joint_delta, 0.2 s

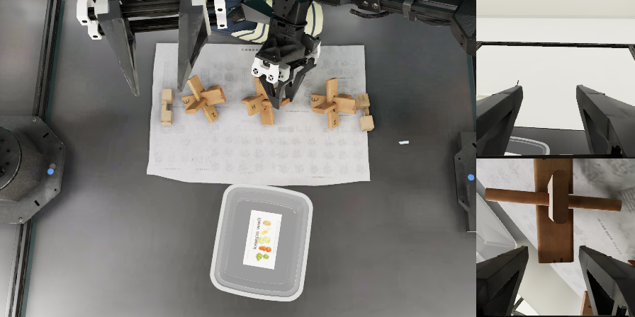R joints -34 35 -8 36 84 -8, 140 -42 66, -64 11 -76, 59 -57 -57, 40. L joints 36 10 -1 -86 119 100, 33 112 389, -99 -11 2, -11 99 -1, 41. Camera -141 14 790, 22 3 -98, 3 -100 -2

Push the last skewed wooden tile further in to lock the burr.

R500500500500500500502 L501487448466501429501
